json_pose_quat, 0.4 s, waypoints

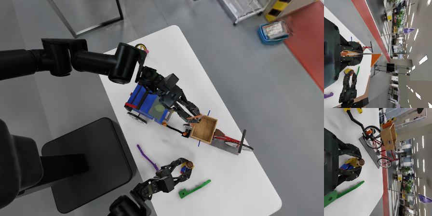R 530 -291 75, 89 -3 -45, -5 -100 -3, 35. L 616 -125 284, 44 -83 -33, -88 -47 0, 6. Camera 449 -166 899, 10 22 -97, 91 -42 0
{"right": {"position": [0.530, -0.291, 0.075], "rotation": [0.002, 0.850, -0.027, 0.526], "gripper": 0.035}, "left": {"position": [0.616, -0.125, 0.284], "rotation": [0.299, 0.700, -0.419, 0.496], "gripper": 0.006}}

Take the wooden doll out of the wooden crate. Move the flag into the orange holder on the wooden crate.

{"right": {"rotation": [0.002, 0.850, -0.027, 0.525], "gripper": 0.000}, "left": {"position": [0.614, -0.125, 0.272], "rotation": [0.298, 0.701, -0.421, 0.493], "gripper": 0.000}}
